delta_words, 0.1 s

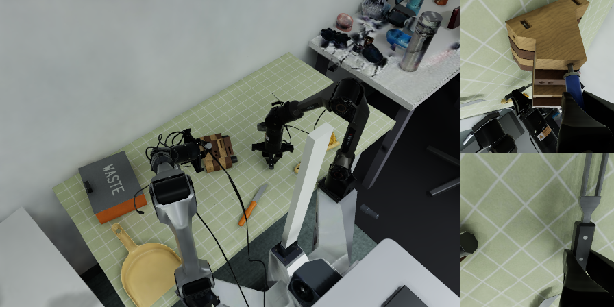R 151 1110 819, 2 100 -2, 100 -2 -6, 18. L -81 1003 795, 55 54 64, -31 -58 75, 16. Camera 1147, 0 79 61, 100 0 0

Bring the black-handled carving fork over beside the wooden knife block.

R left 14 down 7 near 3 tipaway 1 cw 2 tipleft 1 close 14 L down 3 away 2 tipaway 0 close 16
